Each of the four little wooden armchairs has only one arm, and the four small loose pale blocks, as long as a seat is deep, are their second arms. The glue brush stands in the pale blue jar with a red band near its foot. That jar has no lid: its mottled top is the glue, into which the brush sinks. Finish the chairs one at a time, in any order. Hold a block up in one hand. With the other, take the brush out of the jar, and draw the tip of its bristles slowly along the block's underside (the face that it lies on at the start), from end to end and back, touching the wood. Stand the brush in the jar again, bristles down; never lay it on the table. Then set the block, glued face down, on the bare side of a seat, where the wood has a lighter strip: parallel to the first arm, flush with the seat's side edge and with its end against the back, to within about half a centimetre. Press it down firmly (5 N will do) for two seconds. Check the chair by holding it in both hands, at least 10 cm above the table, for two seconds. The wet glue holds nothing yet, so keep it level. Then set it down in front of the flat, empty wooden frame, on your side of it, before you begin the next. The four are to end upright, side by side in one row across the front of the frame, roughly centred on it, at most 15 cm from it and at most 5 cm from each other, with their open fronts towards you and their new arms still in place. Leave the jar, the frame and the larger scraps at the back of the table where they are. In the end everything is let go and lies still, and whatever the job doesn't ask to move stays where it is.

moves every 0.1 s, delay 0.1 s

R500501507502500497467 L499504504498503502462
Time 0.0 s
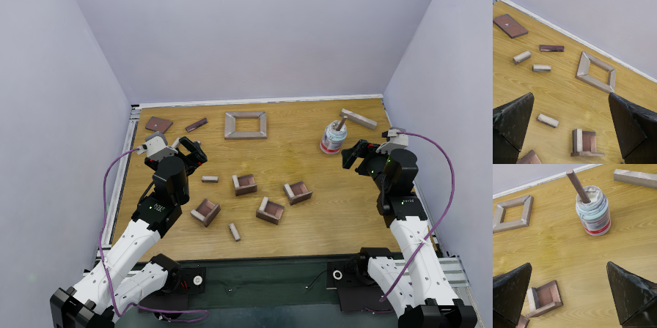C558 R578683373488527596595531503083 L450670369481514597588458523082

R500503515504501494467 L499508508497507505462
R500505528509502489477 L498515516494512509472
R501505538513503484500 L499520521492518513500
R504501544517504481500 L503523524491522514500
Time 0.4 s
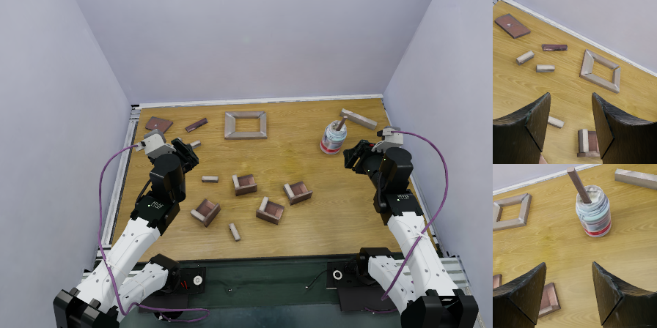C558 R577687377488527595596528505050 L447673371483517597590463522045

R507492548521506480500 L507522524491526515500
R509485549523506479500 L510517524492528515500
R508482549525506479500 L510512525494529514500
R508480541523506482500 L509508525495528514500
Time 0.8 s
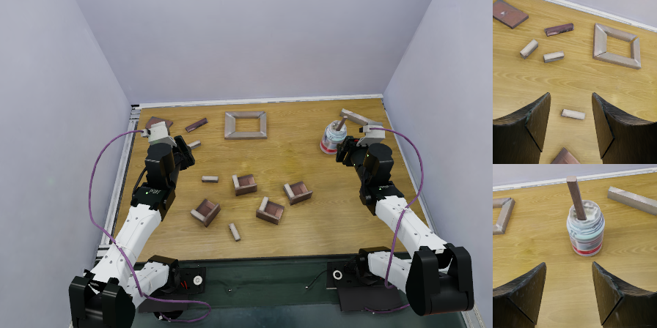C558 R576693390492520598599510506050 L445684378497531595597477510045

R507478533522505484500 L508510524495528514500
R506475519518504489500 L508511524495528515500
R506475511514504493500 L507513524494528515500
R505479504510503496500 L505514523494528515500
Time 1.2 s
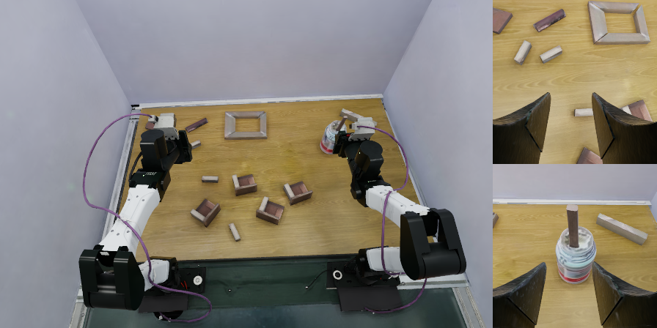C558 R577693399496508600600497505050 L444690386514541590599489490045

R504485502507503498500 L504515522494527515500
R503490501505502498500 L503516521494527515500
R503492501504502499500 L502517521493527515500
R502493501504502499500 L501518521493526515500
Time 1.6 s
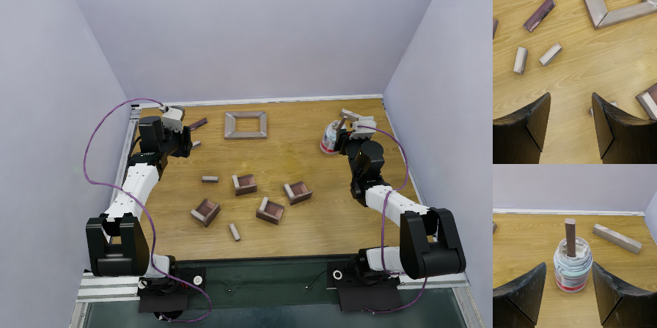C558 R577690400496503600600495504050 L444696394527552581595500468045

R502494501503502499500 L500519520492526515500
R502494501503502499500 L500521518491526514500
R502495500502502499500 L499521517491526514500
R502495500502502499500 L498523516490526514500
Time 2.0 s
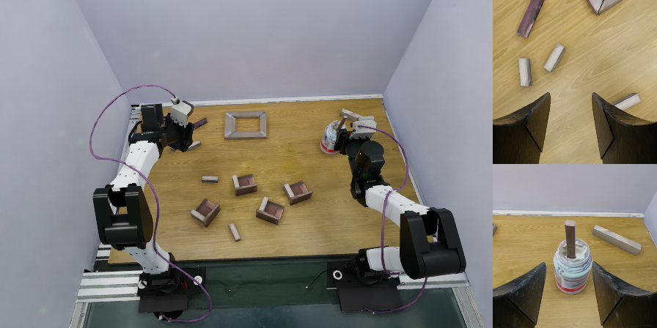C558 R577690400496502600600495504050 L443702402535564569585509448045

R502495500503502499500 L497525515490525514500
R502495500503502499500 L497527516489525514500
R502495500502502499500 L497530516489525514500
R502496500502502499500 L497531515489522511500
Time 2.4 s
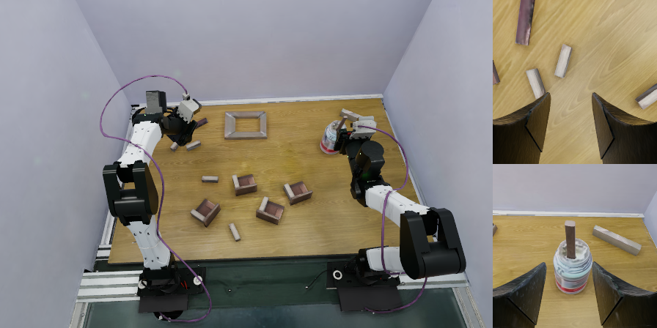C558 R577689400496502600600495504050 L441709411538575554570515430045

R502496500502502499500 L497531512490518509500
R502496500502502499500 L498527507492514507500
R502496500502502499500 L498522505494511505500
R502496500502502499500 L498514503495509504500
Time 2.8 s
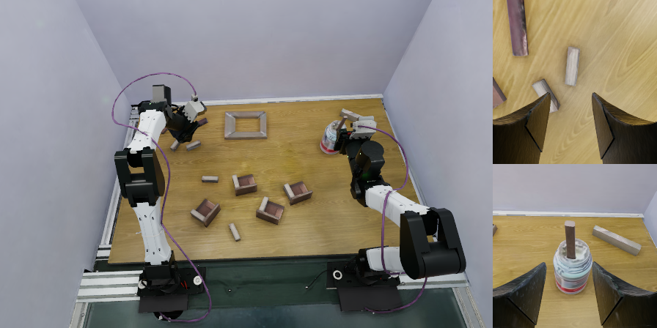C558 R577689400497502600600495503050 L439719417539582542556515419045

R502496500 L498511504497506503500
R502496500 L498510503498504502500
R501497500 L498511502498502501500
L498510503
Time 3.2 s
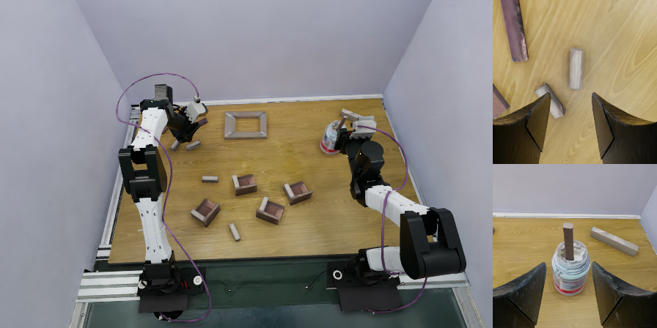C558 R578689400498501600600494502050 L439721419539584538552515416045

L498510504
L498509505
L497509505
L497506504
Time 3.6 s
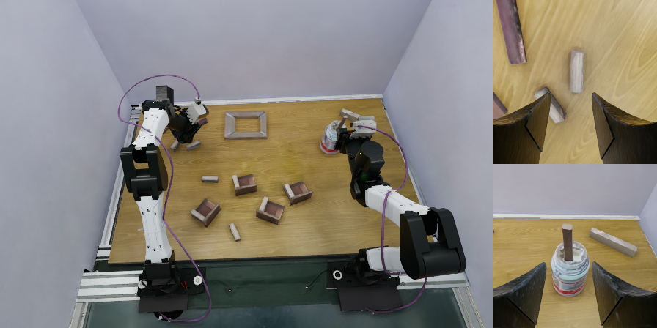C558 R578688400499500600600494501050 L439724420539584537551514415045

L497504502
L497502501
L497501501
L497501501
L497502501
L497501501
L498502500
L497502500
L498502500
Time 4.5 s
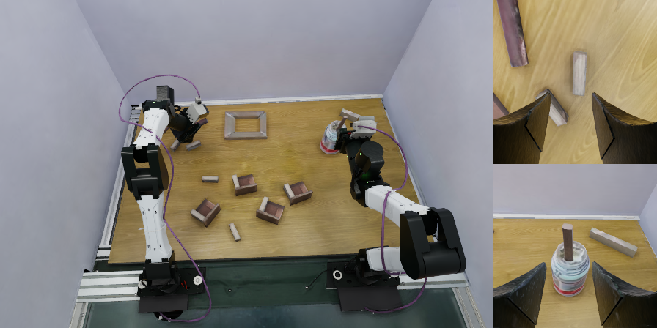C558 R578688400499500600600494501050 L439725421539584537551514415045

L498502500
L497502500
L498502500
L498502500
L498502500
L497502500
L497502500
L498502500
L498502499
L497502499
L498502499
L498502499
L498502499
L497502499
L498502499
R500506506500502501500 L500509499
R500511512500504502500 L503517499499502500500
R500521523500509503500 L507530500
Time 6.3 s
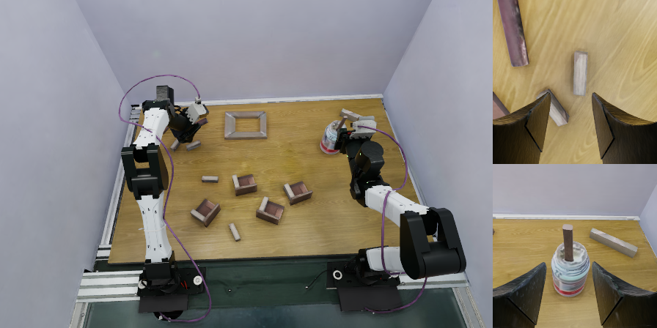C558 R578689401498500600600494502050 L439725421539584537551514415045

R502526529500512504500 L510541500498503500500
R504515526503512504500 L510539500
R507499526506511505500 L510530502
R509487525509510505500 L510519503
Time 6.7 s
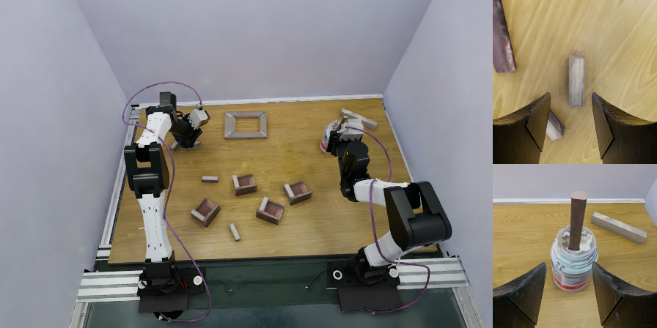C558 R576702406504507600600493497050 L439733421539585535550512414045

R508486527508508505500 L510513503
R506493524506507504500 L510513502
R505497519504506503500 L508515500
R505496517504505503500 L507513499
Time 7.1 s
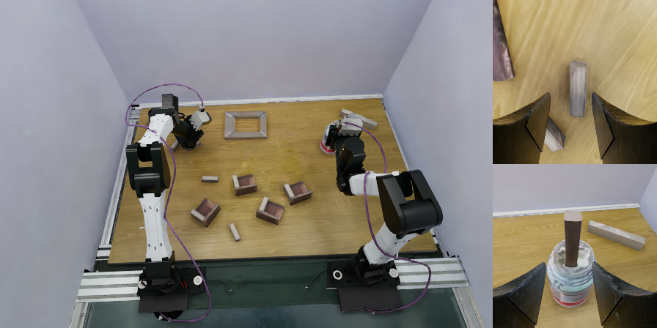C558 R577701411510503599599496491050 L440736422539585536550513414045

R505494516504504503500 L507511498
R504492516504503503500 L507509497
R505493516503502502500 L507509496
R505494516503502502500 L507509496
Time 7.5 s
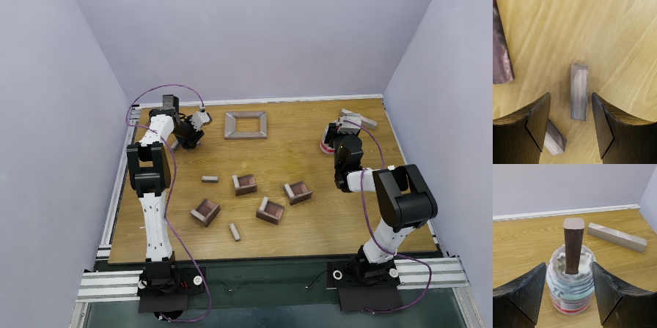C558 R577702415512502599599497489050 L440738423539584536550514414045

R504495513502502502500 L506507496
R504495510502502502500 L504505498
R505495508502502502500 L503504499
R505495508502502502500 L503504498
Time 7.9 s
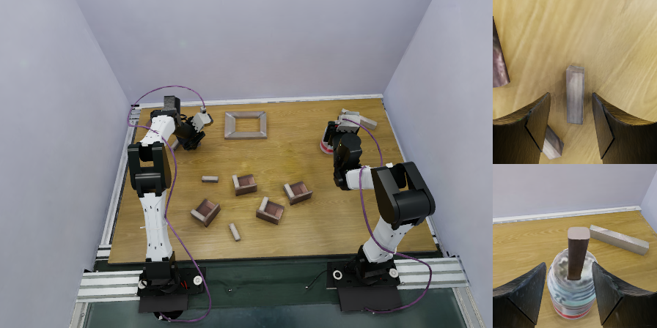C558 R577702417512501599599497488050 L441739422540585536549513414045

R505495508502502502500 L503504498
R505495508502502502500 L503504498
R505495508502502502500 L503504498
R505494508502502502500 L503504498
R505495506502502502500 L503504498
R505497503 L503503499
R504499501 L502502500
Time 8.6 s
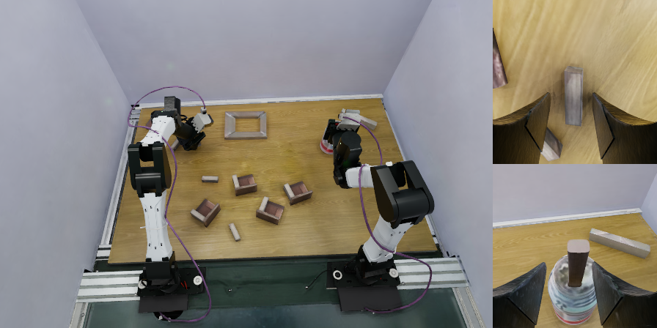C558 R577701418512500599599498488050 L441739422540585535549513414045

R504500501 L502502500
R504500501 L502502499
R504500501 L502502499
R504500501 L502502499
R504500501 L501502499
R504500501 L501501499
R504500501 L501501500
R504500501
R503500501
R502499501
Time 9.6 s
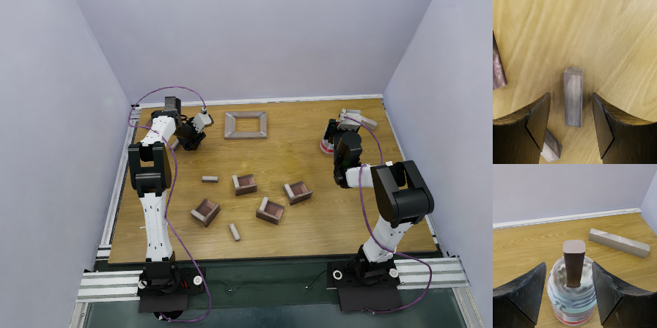C558 R577701418513500599599499487050 L441740422540585535549513414045

hold
hold
hold
hold
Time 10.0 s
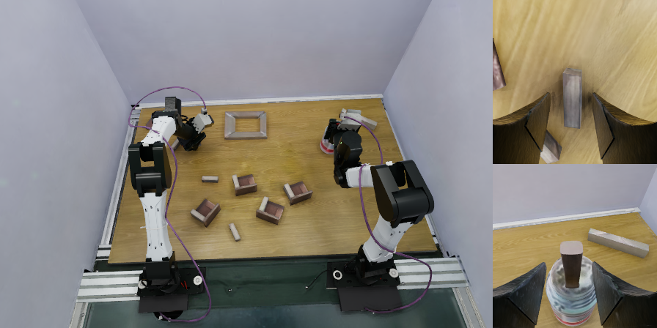C558 R578701418513500599599499487050 L441740422540585535549513414045

hold
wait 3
R500500500500500500460 L500499500501500500460
R500500500500500500460 L500499500501500500460
R500500500500500500461 L500499500500500500468
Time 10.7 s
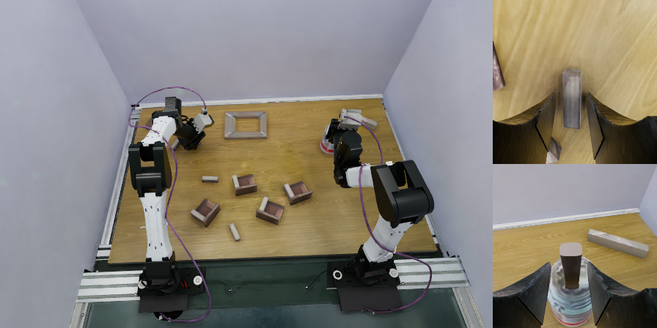C558 R578701419514500599599499486029 L442740422540585535549513414025

R499501500499499500483 L500499500500500500484
R499500500500499500483 L500499500500500500484
R499500500500499500483 L500499499500500500484
R500494504495499501490 L497487498
R501488508491499502490 L493475496
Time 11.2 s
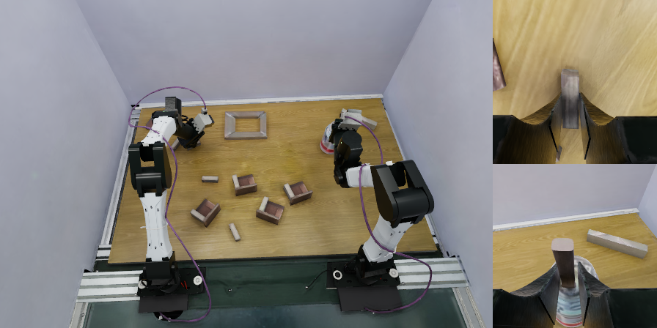C558 R578701419514500599599499486018 L442740422540585535549513414017

R503475516483499503490 L489453493500500499490
R504463518477499504490 L484432492
R502442512480498504490 L495418490506500493490
R499456500486498503490 L496430490506500493490
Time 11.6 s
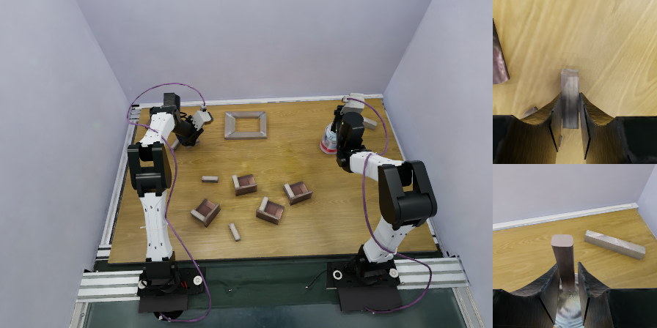C558 R580694426516514598599499484018 L441734421540585533549511413017

R497455491489497503490 L508428484508500487490
R496462488491497502490 L518441485508501484490
R496459490491497501490 L526453484507501481490
R497454489494497500490 L529458487508501480490
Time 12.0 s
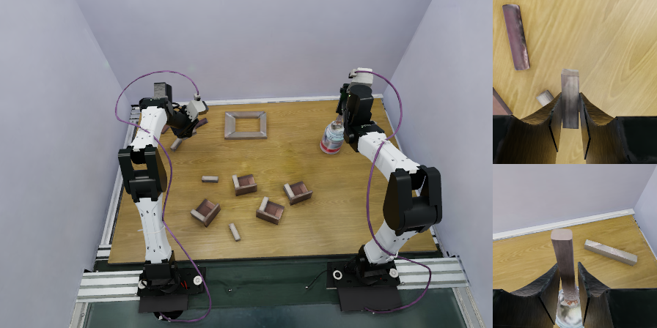C558 R580680428516520597599500484018 L441719420544581538549514414017

R497464487495497500490 L524463494509500483490
R498463487496497503490 L526459497511500483490
R499460487496496505490 L529455499512501482490
R499453489496496507490 L534453497513501480490
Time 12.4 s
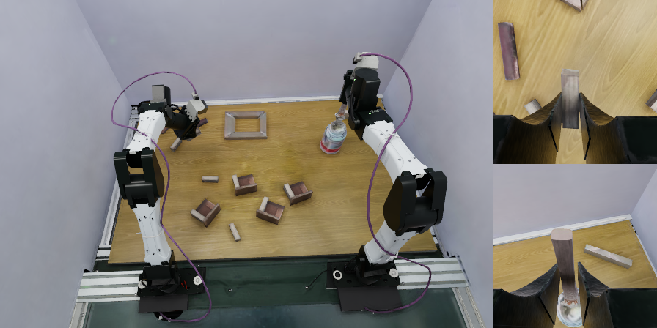C558 R580668429515523596599500485018 L446714416554574541552510415017

R499459491496494513490 L541447496515502477490
R497476493493492518490 L544444494516502475490
R496501495490491517490 L537448497515502478490
R493514498487490519490 L537445498516502477490
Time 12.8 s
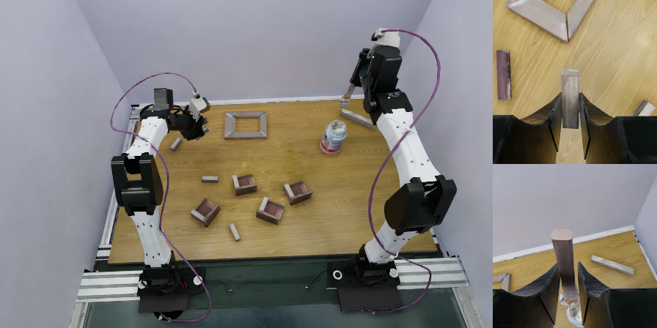C558 R582648428511521597598513487018 L457708414565560547554507416017

R489516499487488521490 L538444498517502476490
R488510498490489518490 L532451496514502480490
R489503497493490520490 L536446495516502479490
R487501496493489522490 L537441496517502477490
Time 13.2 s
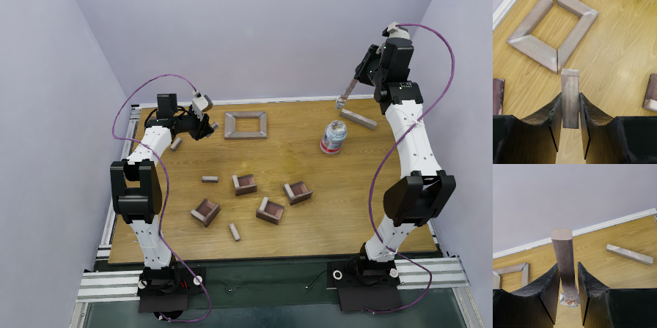C558 R583650429502530595596526490018 L465702413572546552556505417017

R487501497494490519490 L531447494515502480490
R487502499494490521490 L533443493516503479490
R486504498493489522490 L534440493518502478490
R485503498494490519490 L528446492516502480490
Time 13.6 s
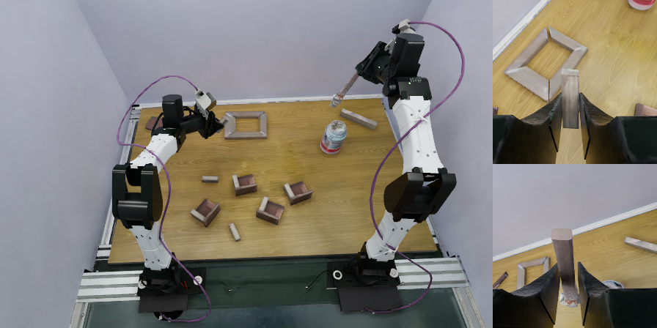C558 R583649430490533594589544494018 L475694412578527556557503418017

R486503499494490521490 L531443490517502479490
R484503498493489522490 L531439491518501478490
R484501498495490519490 L525444491516501481490
R483503499494490521490 L527442490517500480490
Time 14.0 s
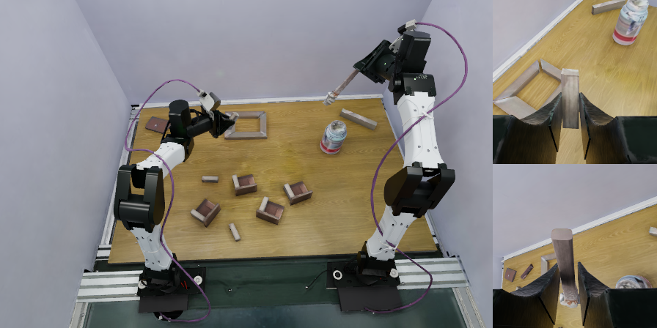C558 R581649432478534592580560497018 L486687411583509556556501417017

R481505498494489522490 L527441491517498478490
R482503498495490520490 L520450492515498481490
R482503499495490521490 L523452491514498479490
R480500500497489522490 L524454493514497478490
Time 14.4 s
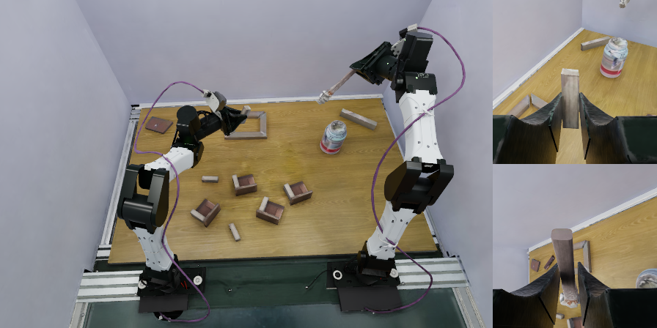C558 R579651432467535588568573496018 L496676408584489553554502416017

R481498500498490519490 L518464496511496481490
R479501501498490521490 L522466494510497480490
R478507502496490522490 L521463494510497478490
R481509501496490519490 L515465496510496480490
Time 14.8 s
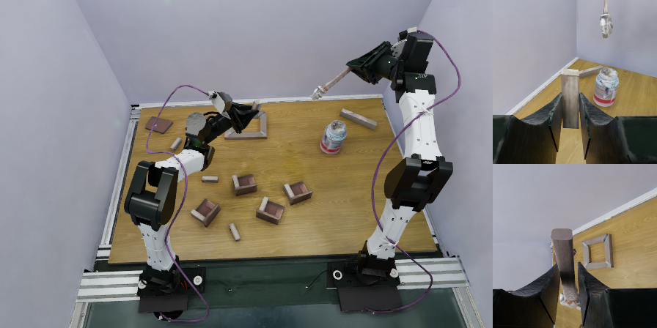C558 R575650433457529585554584498018 L505668406581472551554502416017

R478511502495490521490 L514465496510496481490
R474511501495489524490 L509461497510496482490
R469512501495488527490 L502461499510496485490
R463512501495487529490 L498467500508496488490
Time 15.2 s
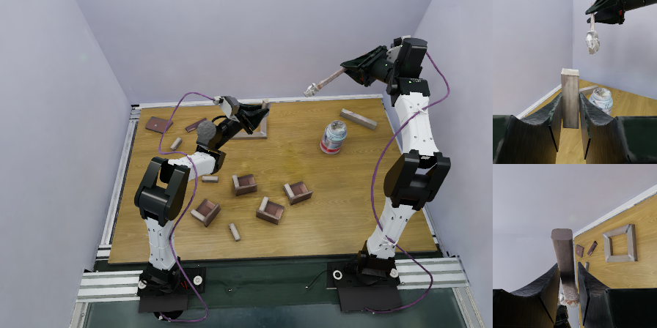C558 R571653435448524582537593496018 L512665405577459550554499416017

R458510501496487529490 L494475500506496492490
R455507500496486529490 L492479502504497494490
R462502498498488522490 L494482501503497495490
R466500496499489519490 L494483501503498495490
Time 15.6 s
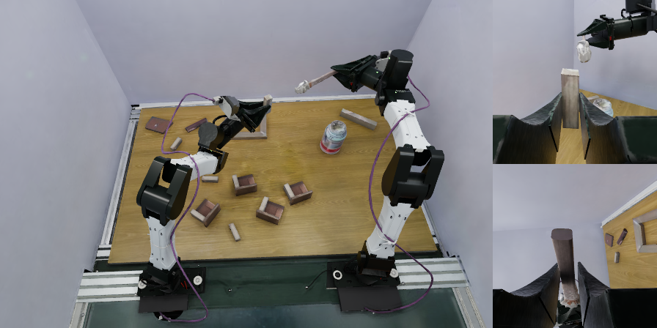C558 R563657437438514577511599491018 L513662405574454549555499416017

R471499495499491516490 L494483501503498495490
R473502494499492514490 L494483501503498495490
R475505495498492512490 L494483501504498495490
R476508495497492510490 L494483501504497495490
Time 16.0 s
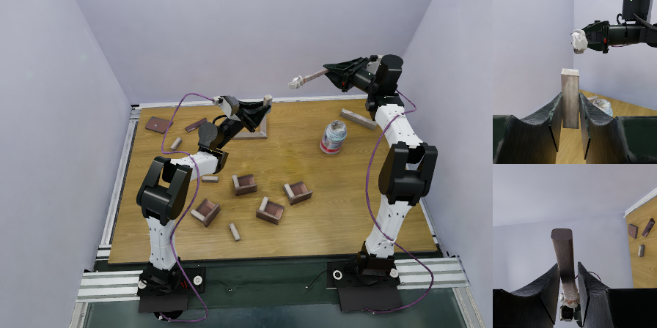C558 R557656437433504574496600491018 L513662405574454549555499416017

R477508495497493509490 L494483501504497495490
R479509494497493508490 L494484501503497496490
R480510494497494507490 L495484501503498496490
R481510495497494507490 L495485501503498496490
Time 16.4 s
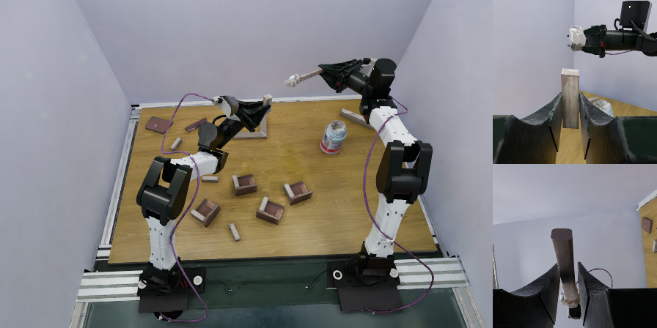C558 R553656438430499572488599490018 L512662405574454549555499417017

R483511495497494505490 L495485501503498496490
R485511495497495504490 L495485501503498496490
R488510494498496502490 L495485501503498496490
R489510494498496501490 L495485501503498496490
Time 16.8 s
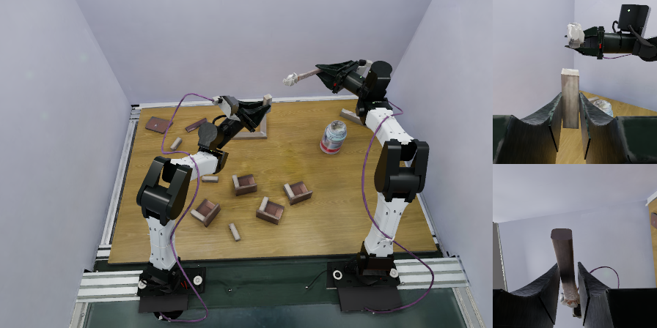C558 R551656438429496571483598489018 L512661405574454549555499417017

R489510494498496500490 L495486501503498496490
R489510494498496500490 L496488500503498497490
R489511494497496500490 L497492500502499498490
R489511494497496500490 L498495500
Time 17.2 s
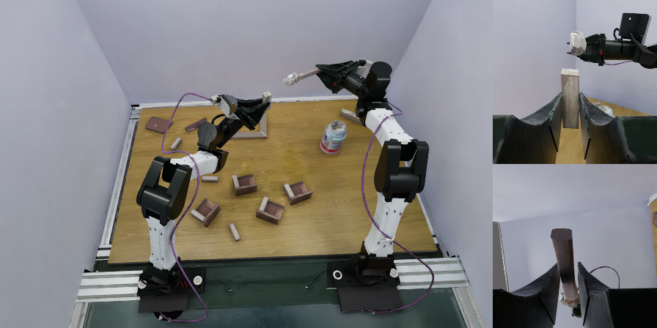C558 R551656438429495570483598490018 L512659405572451549556499417017

R489511494497496500490 L498496500
R489511494497496500490 L498496500
R489511494497496499490 L498497500
R489511494497496499490 L498497500
R489511494497496499490 L498497500
R489511494497496499490 L498497500
R489511494497496499490 L498497500
R490511495497496499490 L498497500
R493509496498497499490 L499497500
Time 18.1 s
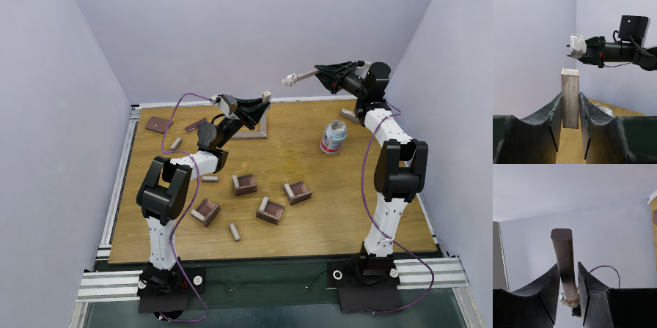C558 R550656437429495570482598489018 L512658405572450549556499417017

R498505498 L499497500
R500504499 L499497500
R501504499 L499497500
R501503500 L499498500
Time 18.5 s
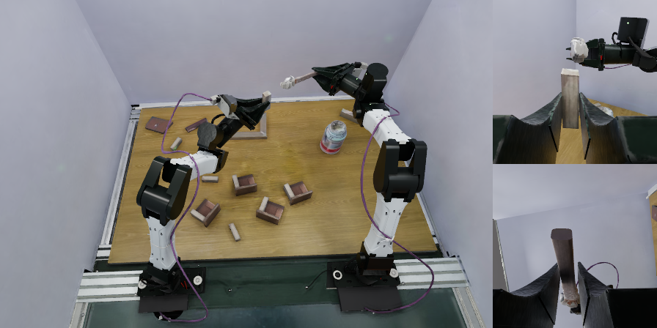C558 R548658436427496568483598487018 L512658405571450549556499417017

R501503500 L500498500
R501502500
R501502500
R501502500
R501502500
